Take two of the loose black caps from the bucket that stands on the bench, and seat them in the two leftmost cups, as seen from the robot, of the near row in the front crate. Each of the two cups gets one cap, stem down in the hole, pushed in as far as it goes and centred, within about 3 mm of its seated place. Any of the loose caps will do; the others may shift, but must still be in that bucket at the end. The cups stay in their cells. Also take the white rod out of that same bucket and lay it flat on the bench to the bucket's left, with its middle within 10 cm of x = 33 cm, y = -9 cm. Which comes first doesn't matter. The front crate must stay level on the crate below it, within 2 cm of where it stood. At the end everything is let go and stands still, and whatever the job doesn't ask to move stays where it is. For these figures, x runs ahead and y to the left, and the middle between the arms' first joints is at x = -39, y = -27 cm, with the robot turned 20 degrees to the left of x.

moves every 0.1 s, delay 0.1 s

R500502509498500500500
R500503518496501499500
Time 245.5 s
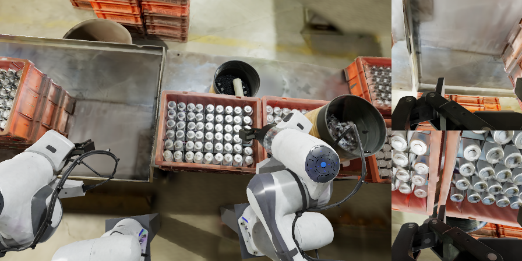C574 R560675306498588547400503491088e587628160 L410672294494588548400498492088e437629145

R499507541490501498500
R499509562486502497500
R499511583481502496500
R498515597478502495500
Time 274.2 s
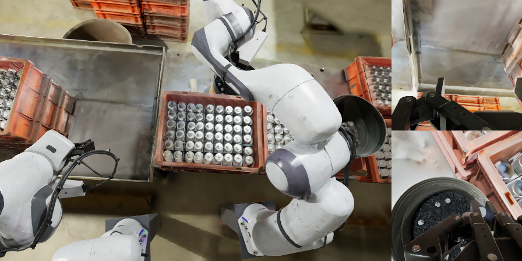C574 R556688357544584468440501420014e571621271 L410672294494588548400498492088e437629145

R470486455490547497490
R470486454489547497490
R470486452488547498490
R470486450488546499490
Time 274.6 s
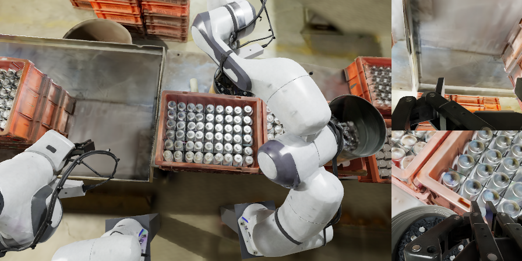C574 R546688345526578443408501460014e570626277 L410672294494588548400498492088e437629145

R471486448487546501490
R473485444487546503490
R473485440488547504490
R471485437489548505490
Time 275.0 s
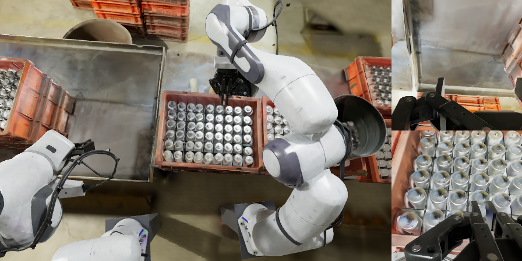C574 R536689334496570428400502507014e573623274 L410672294494588548400498492088e437629145

R465487432490548506490
R460490428491549507490
R454495427492546508490
R451499427493544508490
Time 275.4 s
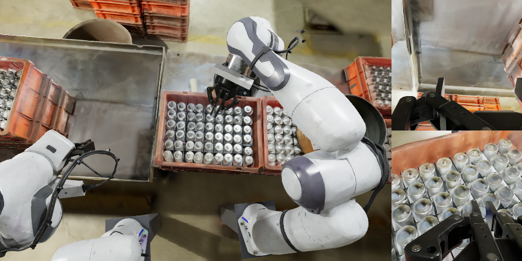C574 R521690319455559433418503558014e578611256 L410672294494588548400498492088e437629145

R449503432495539508490
R448506438497534507490
R448507446499527506490
R448507454500522505490
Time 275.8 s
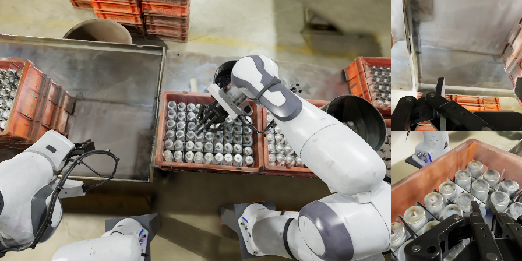C574 R507694305432552448441503581014e579604238 L410672294494588548400498492088e437629145

R459503465501516504490
R469499475502512503490
R483493485502508503490
R492488493502506503490
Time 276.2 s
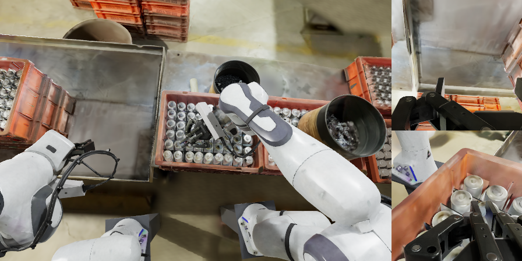C574 R493699295425551459454504589014e578602227 L410672294494588548400498492088e437629145

R497487496502504503490
R497487496502503503490
R497487496502503503490
R497487496502503503490
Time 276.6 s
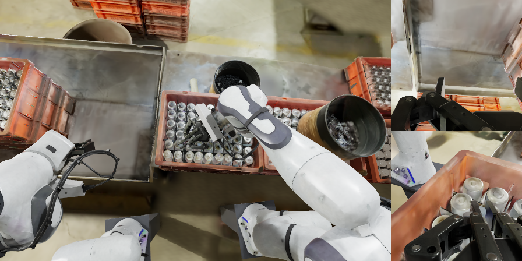C574 R493699295424551459455504589014e578602226 L410672294494588548400498492088e437629145

R498488496503502503490
R500490496503502502490
R500493497
R501497499
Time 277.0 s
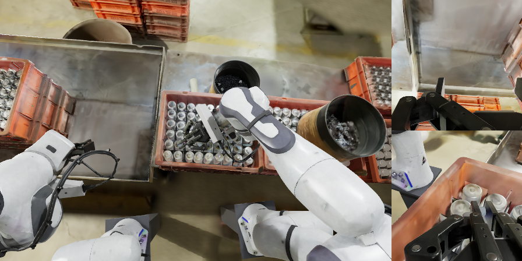C574 R492696295422550462457502590014e579601223 L410672294494588548400498492088e437629145

hold
R501501502
R500502503
R499502503
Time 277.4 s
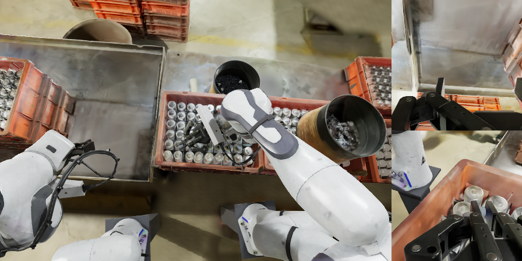C574 R493696294422550463458501591014e579601220 L410672294494588548400498492088e437629145

R499502502
R498502502
R498502501
R498501501
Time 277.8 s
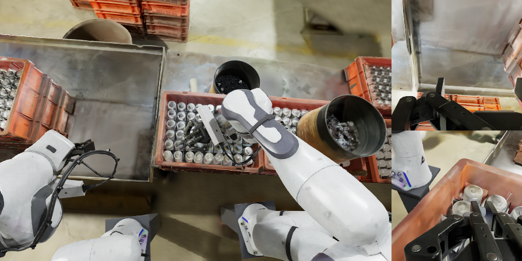C574 R493696294422550463458500591014e579601220 L410672294494588548400498492088e437629145

R499501502
R499501502
R499500502
R499499502
R499498502
